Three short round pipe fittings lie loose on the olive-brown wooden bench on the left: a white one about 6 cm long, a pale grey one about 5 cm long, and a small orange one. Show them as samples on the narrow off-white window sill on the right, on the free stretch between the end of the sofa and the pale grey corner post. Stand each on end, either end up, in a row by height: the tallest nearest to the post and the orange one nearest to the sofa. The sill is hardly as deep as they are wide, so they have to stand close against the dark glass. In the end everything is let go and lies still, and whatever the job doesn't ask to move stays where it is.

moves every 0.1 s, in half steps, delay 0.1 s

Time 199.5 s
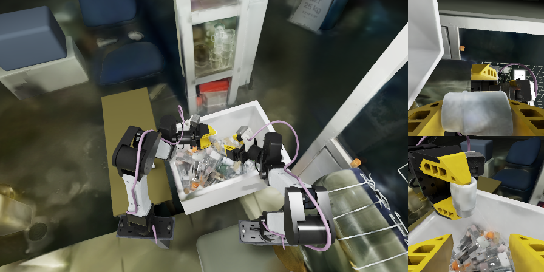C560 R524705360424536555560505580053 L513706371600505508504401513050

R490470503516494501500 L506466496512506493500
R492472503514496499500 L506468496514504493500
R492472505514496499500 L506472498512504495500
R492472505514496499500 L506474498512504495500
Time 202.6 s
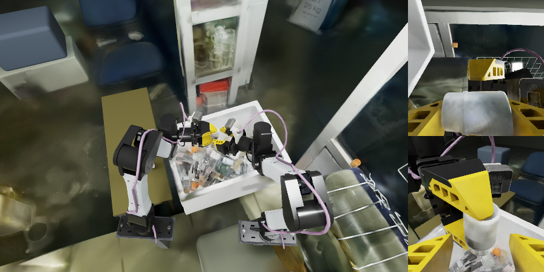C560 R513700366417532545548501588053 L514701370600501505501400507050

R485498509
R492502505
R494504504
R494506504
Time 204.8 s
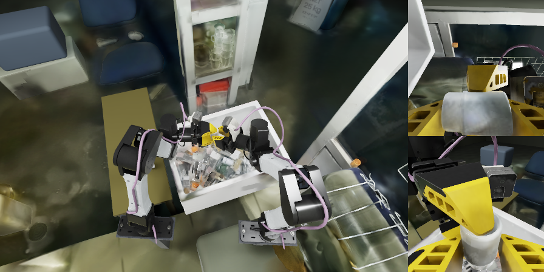C560 R512700367416533544547502588031 L514701370600501505501400507050

L500500500500500500517
L500500500500500500512
hold
hold
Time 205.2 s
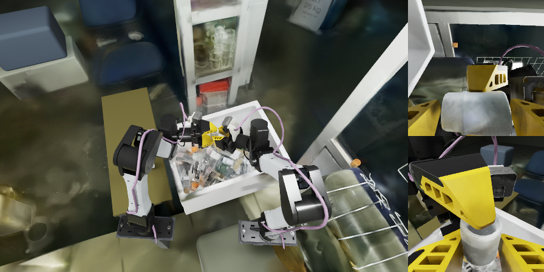C560 R512700367416533544547502588031 L514702370600501505501400507066

hold
R517498491502506500500 L482500501498494500500
R533498482502510500500 L462500502498488500500
R573500481504526500500 L426504505494476504500
R605500485504542502500 L397504517494466504500
R632502511504562502500 L368518530487452509500
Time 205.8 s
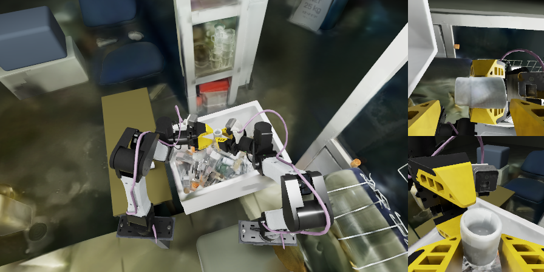C560 R520700364421532552555502584031 L505702369599503514501401511066

R644502537504574500500 L355536539481444515500
R651502554504582500500 L349552542475438518515
R656500560506588500500 L347562542471434520515
R659500554506590500500 L347570538467434520508
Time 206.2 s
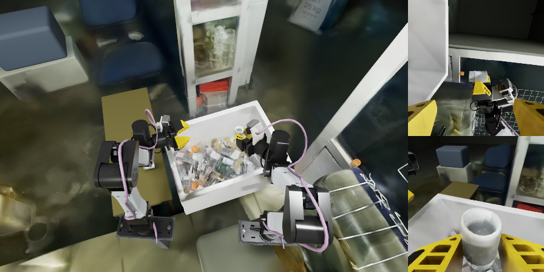C560 R540702371446533577582502557031 L480705376588512546503402519080

R663500553506594498500 L345576536465432520500
R668508541506596500500 L345580534464434524500
R672512529506598500500 L346584532464438526500
R676512513508598499500 L352596532464448534500
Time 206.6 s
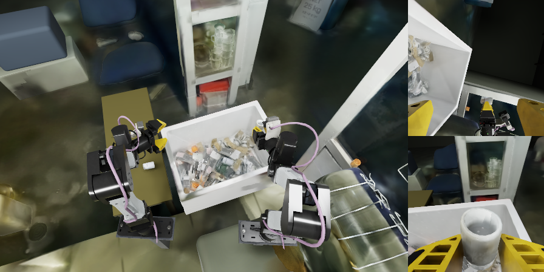C560 R562705379484535592599502516031 L455716381565529570503407536080

R676510499508598499500 L353602535465456540500
R675510485510600497500 L368630530461474550500
R674508477510600497500 L381654518454486553500
R672506467512600495500 L403668508452506561500
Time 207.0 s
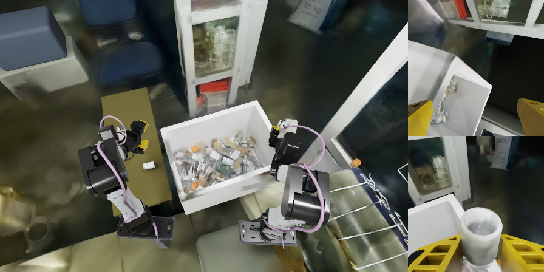C560 R584711380526538589596500472031 L434730388543552574515415551080

R671498463514600493500 L420674497450520567500
R669494455517602491500 L443674488450534567500
R666494447517602491500 L457670481450542567500
R663500434515602491500 L474664474450552563500
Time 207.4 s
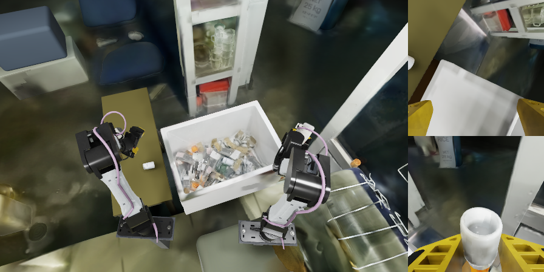C560 R607717377564537567573497432031 L423754390529578556546437563080

R659506426514602493500 L486658471450558561500
R643510423512594493500 L492652467450560557500
R629514422509586493500 L494650464448560555500
R603516427504572494500 L496638462451556551500
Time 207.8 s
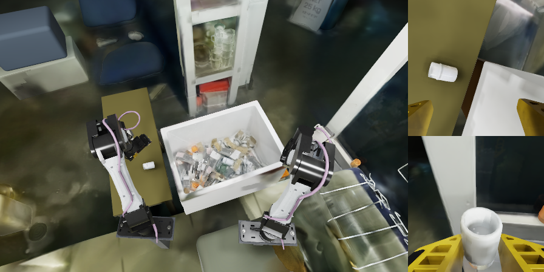C560 R630719372588532534536500407031 L423776390517593532578468554080

R583518431502562496500 L495628460453552547500
R558516442500548498500 L493608459459544539500
R541514453500538500500 L490594461464536532500
R525512462498526500500 L490574461470526524500
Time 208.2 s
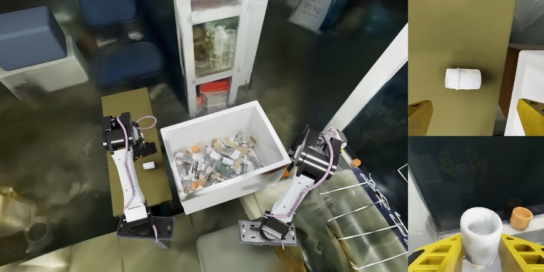C560 R641721367594531513513501401031 L424791389502599515593492535080

R514508469496518500500 L492558463475518518500
R508508472496512500500 L494542464479510511500
R506506476496510500500 L496532468482506505500
R507506478496510498500 L496528470484502503500
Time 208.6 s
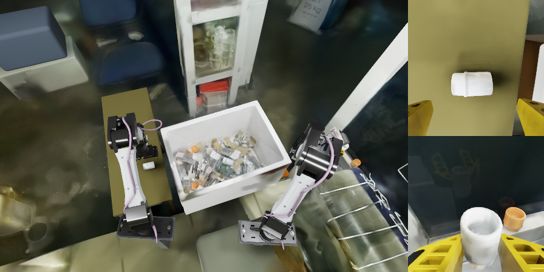C560 R642721366595531510510501400031 L423795389496599511596501528080

R507504478498510498500 L498528468484500501500
R505504480498508498500 L500530466484500501500
R503502488 L502530464484500499500
R500500494 L502526468486500499500
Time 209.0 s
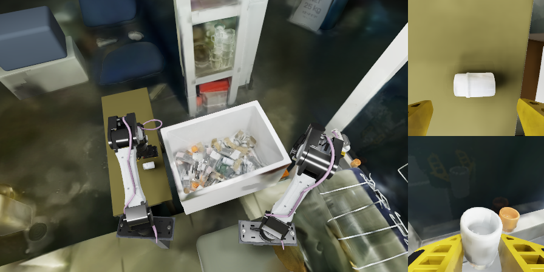C560 R643722363595531506506500400031 L423797388495600508596502527080

L501514478492500499500
L498502494
L498498504
L498498504
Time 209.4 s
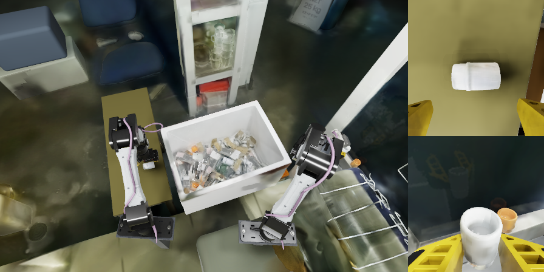C560 R643722363595530505505500400031 L424799384496600503596503527080

R498504498 L498498504
L500498504
L500498504
L500498504
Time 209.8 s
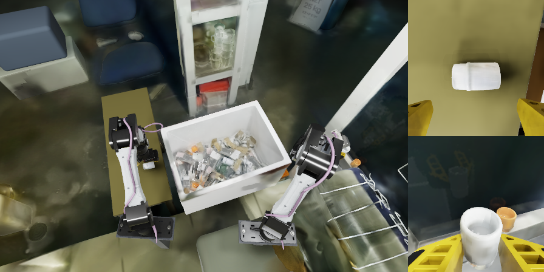C560 R643722363595530505505500400031 L424799384496600503596503527080

L498498504
L500498504
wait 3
R514508501500504502500 L498516502498500500500
R528514500500506500500 L498532500
R546526501498510500500 L498558500494498498500
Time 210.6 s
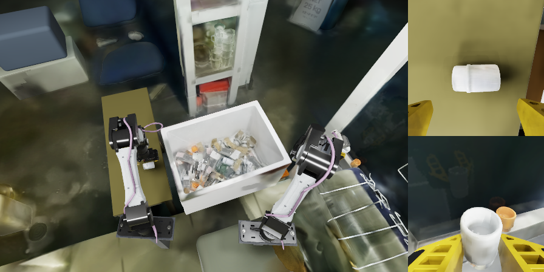C560 R644724362595531504504499400031 L423800386495600505596503527080

R556530504500512500500 L501578488490498497500
R552522507500510500500 L503576484490500497500
R542516509502508498500 L505562482490500497500
R528508508 L505540488494500498500
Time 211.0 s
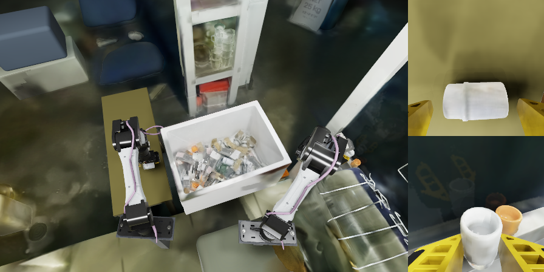C560 R652730362595531497498498400031 L423811385496600501596503527080

R518506507 L502526496
R512504507 L503518492
R508504505 L503514490
R506504504 L505514488
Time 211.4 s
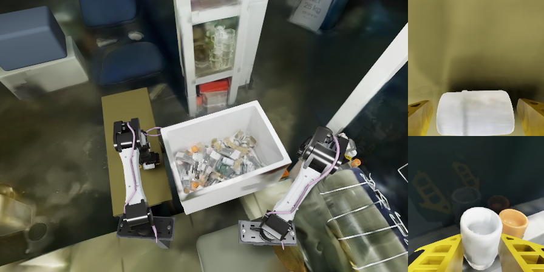C560 R654730362595530497497499400031 L423812386496600502596503527080

R506504504 L505512488
R506504504 L505512490
R506504504 L503512488
R504504504 L503510490
R502504504 L502506494
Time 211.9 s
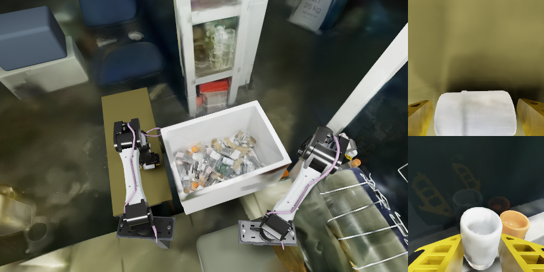C560 R654730362595530496496500400031 L423814385496600501596503527080

R500504504
R500504504
R500504504
R500504504
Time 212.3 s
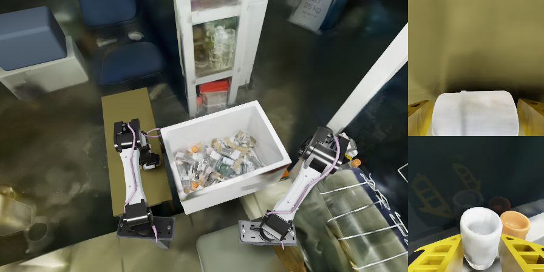C560 R654730362595530496496499400031 L423814385496600500596503527080

R500504504
R498500502
R498498500
R498498500498500502514 L500500498498500500471
R498498500498500502513 L500500498498500500471
R498496500498500502509 L500500498500500500484
R498492502 L500502498500500500494
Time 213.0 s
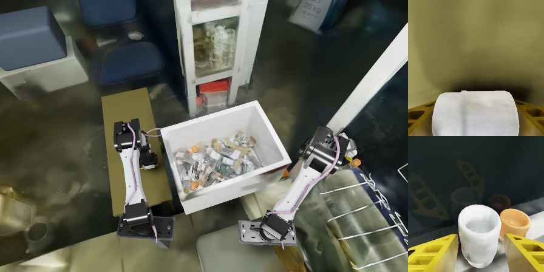C560 R654731362595531496497497400043 L423814385496600500596503527058

R500490502 L500502496500500500494
R500488502 L500502496500500500494
R490482507504498496500 L500482498500500500504
R481480513504494498500 L500464498502500502500
